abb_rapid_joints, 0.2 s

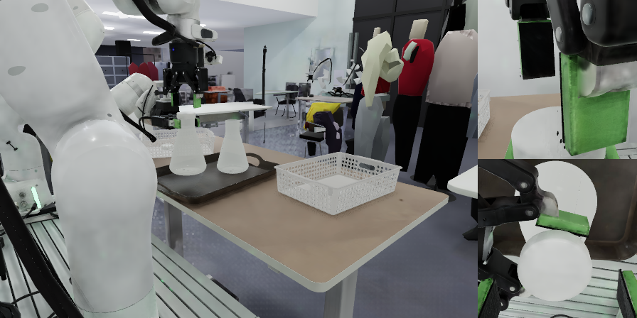R joints -14 -22 51 -119 17 104 18, 343 -67 235, 0 -1 -100, 25 -97 1, 74. L joints -70 1 36 -142 -115 107 148, 342 -75 189, -8 -100 0, -100 8 1, 47. Camera -128 -839 331, 63 73 -27, 76 -65 0
T_ROB_R: MoveAbsJ [-13.7,-21.6,51.5,-119.4,17.2,103.9,18.3], vmax, fine, tool0;
T_ROB_R: g_MoveTo 73.6;
T_ROB_L: MoveAbsJ [-70.1,1.1,36.0,-142.3,-114.8,107.3,148.1], vmax, fine, tool0;
T_ROB_L: g_MoveTo 46.8;

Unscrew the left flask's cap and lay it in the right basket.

T_ROB_R: MoveAbsJ [-13.6,-21.7,51.6,-120.8,17.6,105.5,18.0], vmax, fine, tool0;
T_ROB_R: g_MoveTo 74.2;
T_ROB_L: g_MoveTo 6.3;
